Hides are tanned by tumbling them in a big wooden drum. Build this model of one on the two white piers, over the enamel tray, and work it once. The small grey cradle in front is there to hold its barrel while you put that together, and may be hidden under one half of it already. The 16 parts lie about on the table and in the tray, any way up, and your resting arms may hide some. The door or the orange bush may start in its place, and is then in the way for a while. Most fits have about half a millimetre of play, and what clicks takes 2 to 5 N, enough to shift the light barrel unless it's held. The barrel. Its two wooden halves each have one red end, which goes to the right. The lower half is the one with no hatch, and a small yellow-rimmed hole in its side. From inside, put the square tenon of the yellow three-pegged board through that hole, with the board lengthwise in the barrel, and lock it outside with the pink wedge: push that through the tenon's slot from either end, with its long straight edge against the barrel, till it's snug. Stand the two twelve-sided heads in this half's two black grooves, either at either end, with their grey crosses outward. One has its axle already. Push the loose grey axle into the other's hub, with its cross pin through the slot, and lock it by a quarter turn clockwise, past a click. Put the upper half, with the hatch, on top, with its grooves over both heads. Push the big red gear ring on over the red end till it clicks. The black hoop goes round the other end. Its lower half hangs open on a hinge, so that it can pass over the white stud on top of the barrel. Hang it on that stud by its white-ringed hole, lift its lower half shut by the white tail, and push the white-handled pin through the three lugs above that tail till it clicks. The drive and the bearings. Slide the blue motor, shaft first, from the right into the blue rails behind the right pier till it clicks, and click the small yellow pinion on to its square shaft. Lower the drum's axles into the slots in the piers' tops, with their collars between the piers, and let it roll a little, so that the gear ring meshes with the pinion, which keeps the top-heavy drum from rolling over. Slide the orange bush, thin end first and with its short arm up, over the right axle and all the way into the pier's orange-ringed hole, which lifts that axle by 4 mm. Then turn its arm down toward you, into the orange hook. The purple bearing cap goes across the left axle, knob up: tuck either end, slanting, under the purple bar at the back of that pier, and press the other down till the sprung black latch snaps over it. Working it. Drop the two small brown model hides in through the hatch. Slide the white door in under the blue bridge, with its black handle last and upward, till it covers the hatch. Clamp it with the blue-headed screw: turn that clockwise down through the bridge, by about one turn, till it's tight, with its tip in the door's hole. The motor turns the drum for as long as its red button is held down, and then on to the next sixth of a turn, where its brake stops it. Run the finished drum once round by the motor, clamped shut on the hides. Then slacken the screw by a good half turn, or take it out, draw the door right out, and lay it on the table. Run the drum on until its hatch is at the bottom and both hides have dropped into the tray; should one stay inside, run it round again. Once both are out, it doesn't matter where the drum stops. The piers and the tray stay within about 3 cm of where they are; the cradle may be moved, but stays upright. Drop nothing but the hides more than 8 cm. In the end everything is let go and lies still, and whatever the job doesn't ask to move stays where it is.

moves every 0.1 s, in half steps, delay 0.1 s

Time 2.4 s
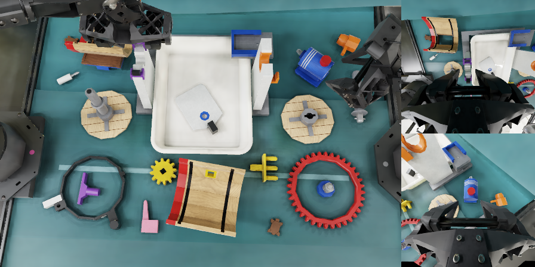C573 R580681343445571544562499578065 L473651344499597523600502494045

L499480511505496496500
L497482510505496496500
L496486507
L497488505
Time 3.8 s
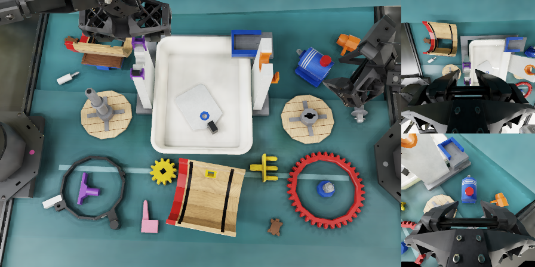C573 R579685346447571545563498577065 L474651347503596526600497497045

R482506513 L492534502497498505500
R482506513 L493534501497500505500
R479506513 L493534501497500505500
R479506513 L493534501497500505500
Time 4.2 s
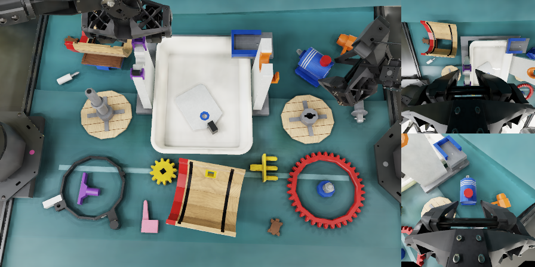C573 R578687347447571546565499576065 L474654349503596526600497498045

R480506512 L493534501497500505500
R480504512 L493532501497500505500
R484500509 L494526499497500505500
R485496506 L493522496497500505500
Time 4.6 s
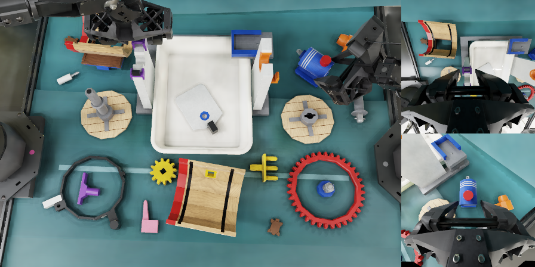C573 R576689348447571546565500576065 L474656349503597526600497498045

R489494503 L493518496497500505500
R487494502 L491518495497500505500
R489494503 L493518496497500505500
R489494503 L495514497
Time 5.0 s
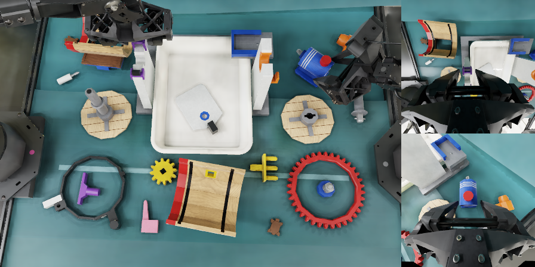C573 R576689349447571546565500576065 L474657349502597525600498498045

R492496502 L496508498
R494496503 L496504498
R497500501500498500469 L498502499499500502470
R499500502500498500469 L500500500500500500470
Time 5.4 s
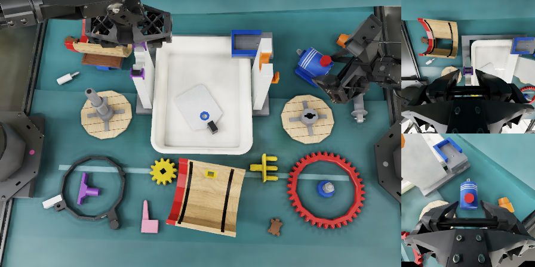C573 R575689349446570546564499577058 L473659349501597525600500498039

R500500500500500500482 L500500500500500500482
R502500501500502500489 L498500499500500500488
R502500501500502500489 L498500499500500500488
R500500500500500500489 L498500499500500500488
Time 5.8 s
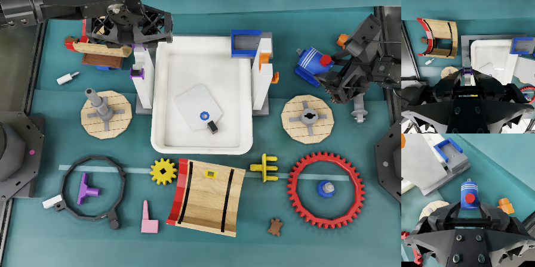C573 R575688349446570546564499577046 L473659349501597525600499498027

hold
hold
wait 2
R501482510
R502466517
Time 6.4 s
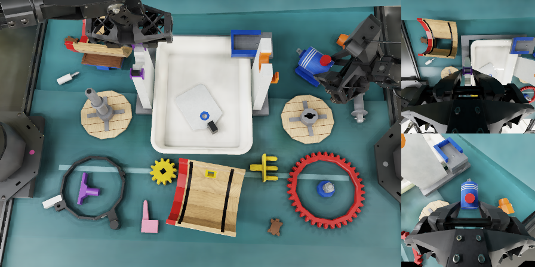C573 R574688349446571545564500577046 L473659349501597525600499498027

R512450545510504494490
R523442570521508487490
R538446585524514477490
R547450588525518471490
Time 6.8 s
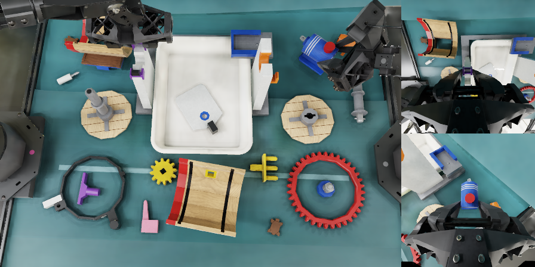C573 R576682356451571550566493575046 L473659349501597525600499498027

R555454583521520466490
R549460568519518469490
R538466546506512476490
R534468533494508478490
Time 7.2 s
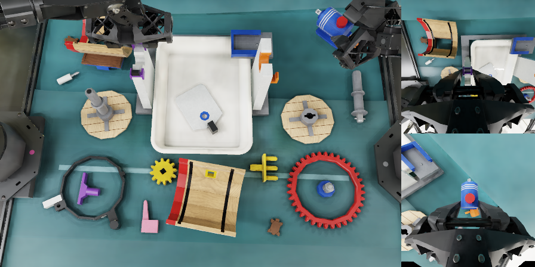C573 R585677368470572562568470567046 L473659349501597525600499498027

R534466526485510478490
R525464512474506481490
R510462499468500487490
R484472484469488499490
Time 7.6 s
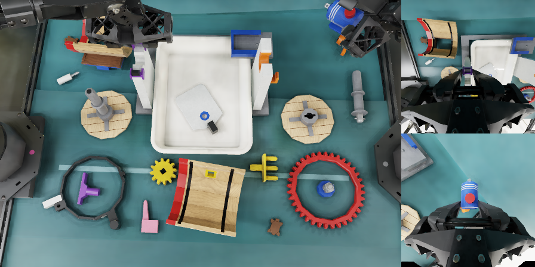C573 R590674371484582555561464571046 L473659349501597525600499498027

R469480478468478505490
R451492477468468512490
R441502474470464518490
R427498478474462527490
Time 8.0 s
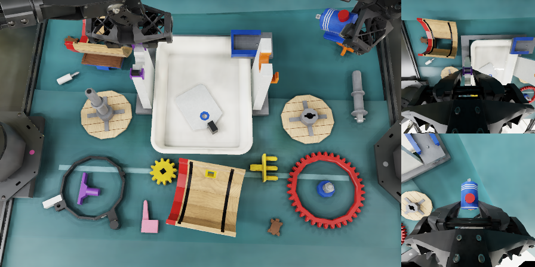C573 R584673366476591534546480586046 L473659349501597525600499498027

R419490481477460533490
R417478489485460540490
R414468494489460544490
R427462501496470541490
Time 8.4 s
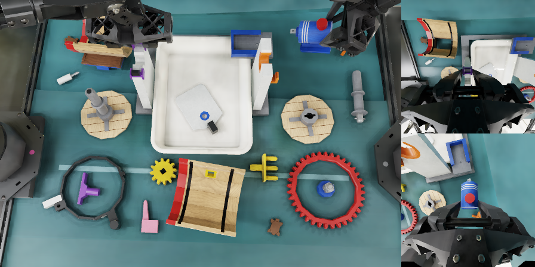C573 R571672362454588512521498598046 L473659349501597525600499498027

R439462503499478536490
R452468508501482530490
R458472509502486529490
R469486510504492523490
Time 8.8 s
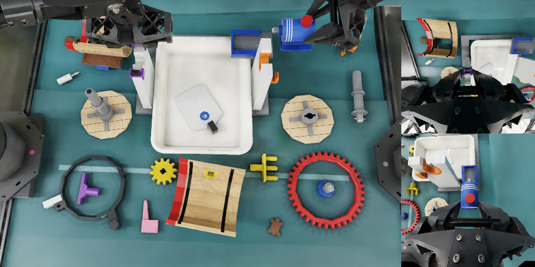C573 R560669361437577502504500600046 L473659349501597525600499498027

R477500508501498514490
R487510507500500509490
R489512503
R492512502
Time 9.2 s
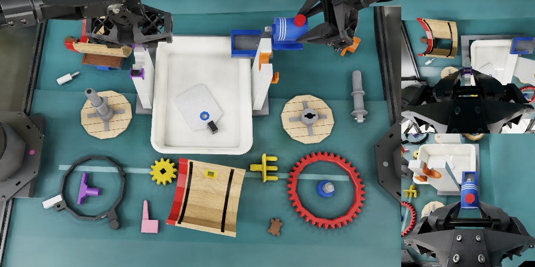C573 R557670363432573501500499600046 L473659349501597525600499498027

R494512499
R496506495
R498502492
R498498492
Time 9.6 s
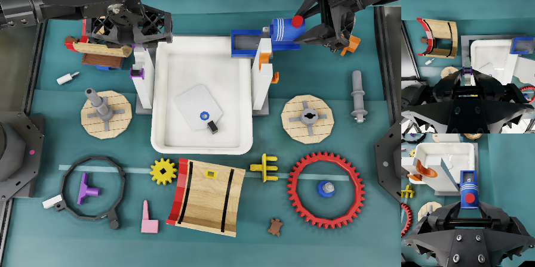C573 R556672364431573501501499600046 L473659349501597525600499498027

R498496492
R498496492
R497496494
R498496495
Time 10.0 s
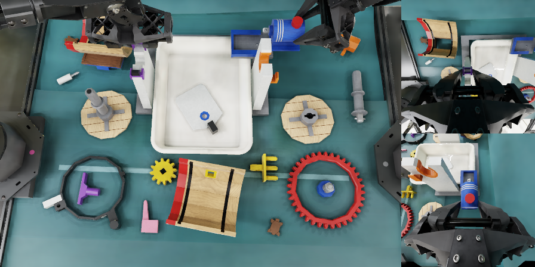C573 R556673363431572501501500600046 L473659349501597525600499498027

R497496496
R498496499
R498496499
R500496500
R500496500
R500496500
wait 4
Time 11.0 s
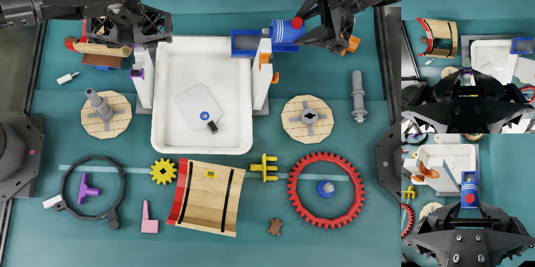C573 R556672363430572501501500600046 L473659349502597525600499498027

hold
R496504500501502498490
R490508501
R488506500
R490508501
R489512503501502498490
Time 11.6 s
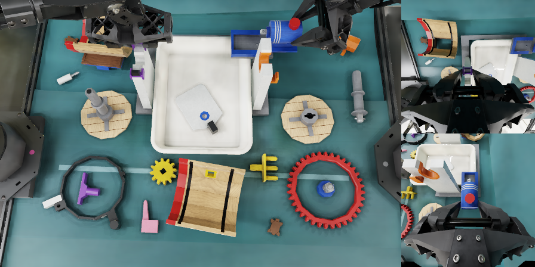C573 R555672362431572502501499600046 L473659349502597525600499498027

R491512504
R495512502
R499512502
R500512504
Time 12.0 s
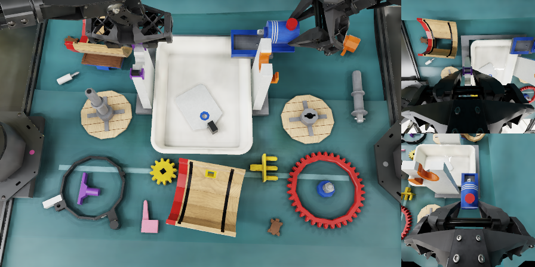C573 R553673362431572503501497600046 L473659349502597525600499498027

R501512503
R501512503
R501508503
R501504503
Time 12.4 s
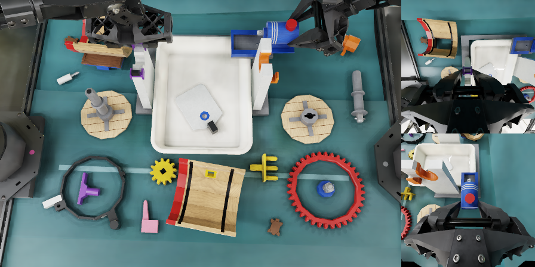C573 R553674362431572502501498600046 L473659349502597525600499498027

hold
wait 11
R496500503
R492502502
R490504501
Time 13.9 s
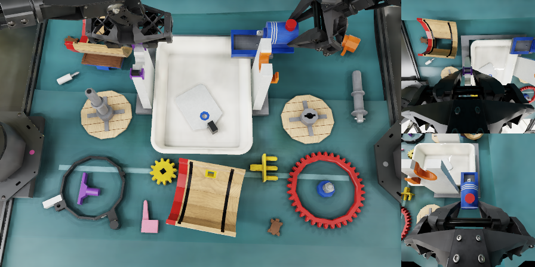C573 R553674363431573502502498600046 L473659349502597525600499498027

R487504499
R486504497499500502490
R488502498
R488504498498500504490
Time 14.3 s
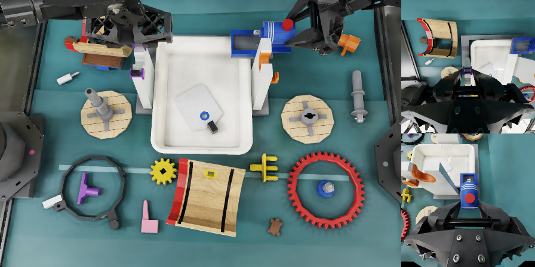C573 R551674363431572503502498600046 L473659349502597525600499498027

R488504498500498504490
R485504498
R480502498
R500500500
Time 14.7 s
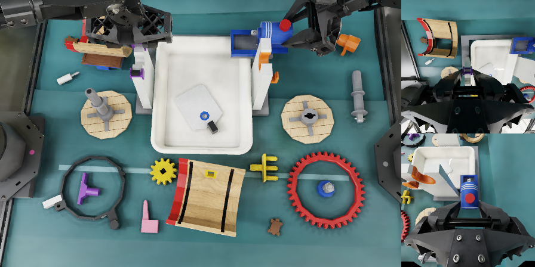C573 R550675363429571502502499600046 L473659349501597525600499498027

R500500500
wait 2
R502502501
R503504499501500503490
R503504499
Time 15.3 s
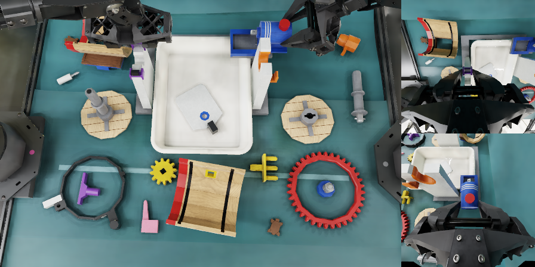C573 R550675363429571502501498600046 L473659349501597525600499498027

R501504498
R503504499
R501504498
R502506496
R501504498
hold
R501504498
R496504498
R489502499
R487502499
R482504499
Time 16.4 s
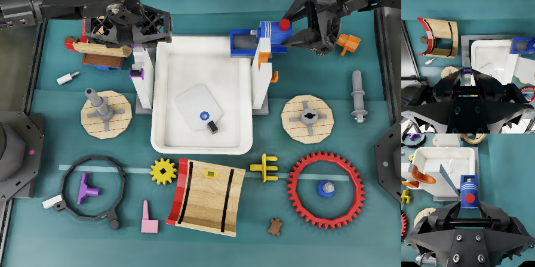C573 R550675363428570502501498600046 L473659349501597525600499498027

R478502499
R482502499
R483502498
R483502498499500497490
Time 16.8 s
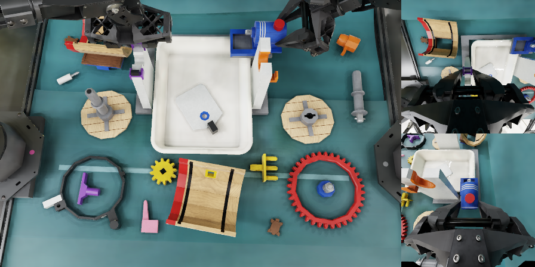C573 R547675363428570502501498600046 L473659349501597525600499498027

R485502498
R485502498
R483502498
R485502498
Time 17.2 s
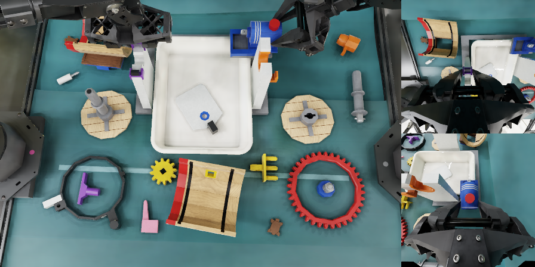C573 R544675364429570502501499600046 L473659349501597525600499498027

R484500500
R483502498
R485502498
R484500500
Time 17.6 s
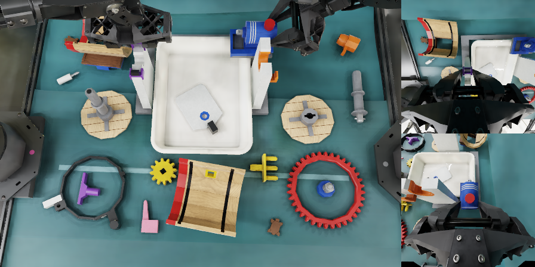C573 R541675364429570502501499600046 L473659349501597525600499498027

R482500499
R485502498
R484500500
R482500499
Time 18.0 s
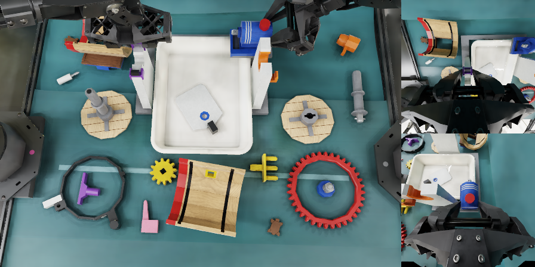C573 R539675364429570502501499600046 L473659349501597525600499498027

R482500499
R485500498
R482500499
R484498500
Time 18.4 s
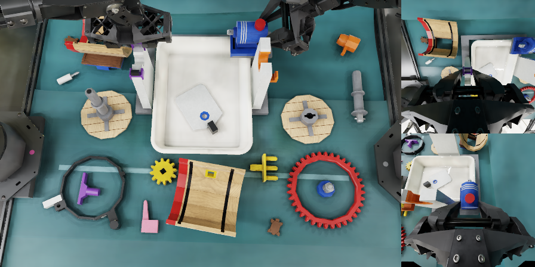C573 R536675364429570502501499600046 L473659349501597525600499498027

R482498499
R484498500
R480498498
R482498499
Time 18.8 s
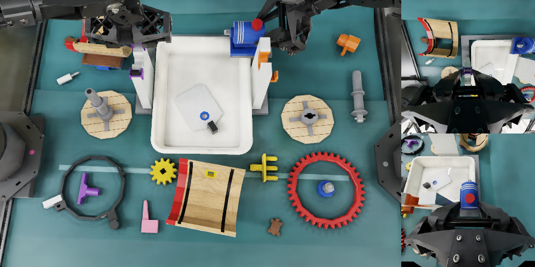C573 R535675364429571502501499600046 L473659349501597525600499499027

R483498498
R486498497
R486498497
R486498497
R486498497
R486498497
R486498497
R486498497 L502500501500500500518
R486498497 L502500501500500500518
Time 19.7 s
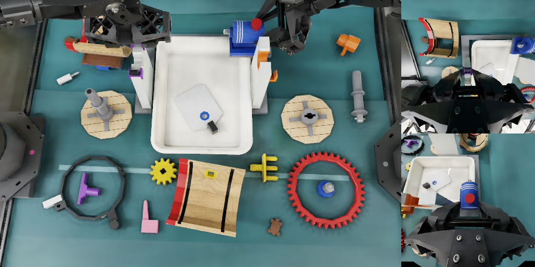C573 R535675364429571502501499600046 L472659349501597525600500499029

R486498497 L502498501500500500513
R487498495
R487498495
R487498495
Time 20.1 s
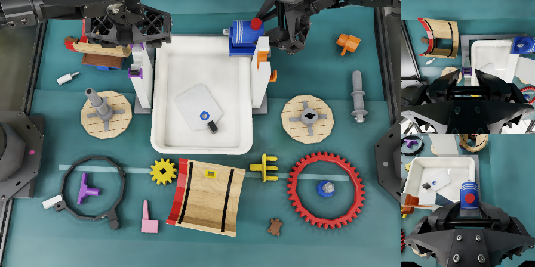C573 R535675364429571502501499600046 L473659349501597525600500498044

R488498498
R492496493 L501470494
R496494491 L502442488
R496494491 L520420468498512492526
R496494491 L537408450494526485526
R496494491 L559436425488540475515
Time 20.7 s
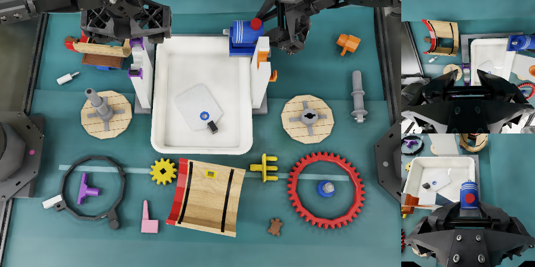C573 R535675364429571502501499600046 L474651346502597523600499494060

R496494491 L573466410486550467500
R496494491 L578484397486552463500
R496494491 L574490390486552463500
R496494491 L568490385487552461500
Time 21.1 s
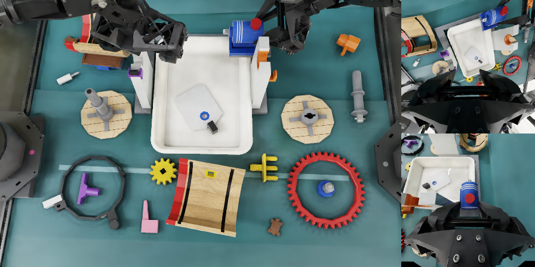C573 R535675364429571502501499600046 L487644332525596512592480466068

R496494491 L565484383488550459500
R496494491 L560476380490548456500
R496494491 L554470377489546453500
R496494491 L548460376490542451500
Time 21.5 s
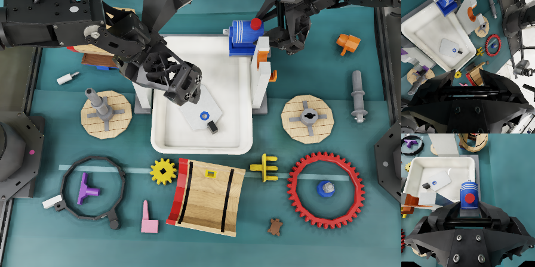C573 R535675364429571502501499600046 L498642312549587494569457441068

R496494491 L543454377492540448500
R496494491 L535446378494536444500
R496494491 L529438381495530443500
R496494491 L520432390499522440500
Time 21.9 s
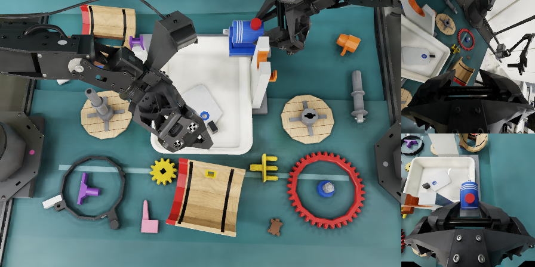C573 R535675364429571502501499600046 L506633291571567477534439429068

R496494491 L511430397500516438500
R496494491 L495434417506504439500
R495494493 L483438436509494443500
R495494493 L466460467515480456500
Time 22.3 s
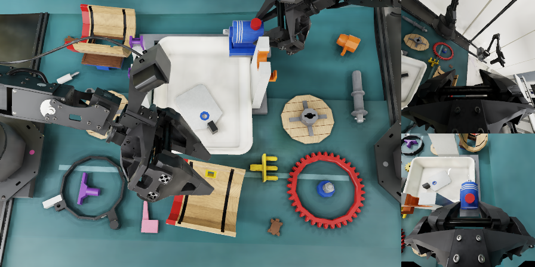C573 R535675364429571502501499600046 L508621274588538471502436423068

R496494491 L455484491518472467500
R495494493 L440518517529464484500
R495494493 L429542534538460498500
R495494493 L416570545539460517500
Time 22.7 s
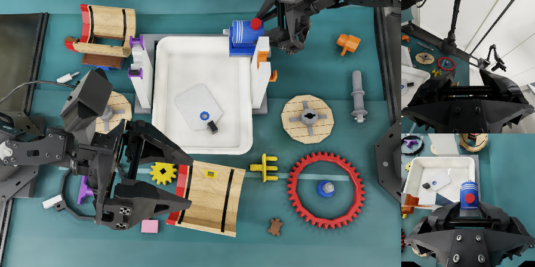C573 R535675364429571502501499600046 L500618272597522490503449414068

R496494491 L407590553541462529500
R496494491 L402600553542468539500
R496496491 L398602553541472546500
R495494493 L410612546539476545500
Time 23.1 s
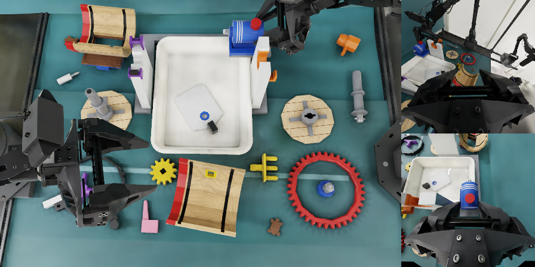C573 R535675364429571502501499600046 L485630280592536518527476407068

R497494494 L425622541537478541500
R496494491 L463630525528484524500
R496494491 L494634515520488509500
R496494491 L505640507512496502500
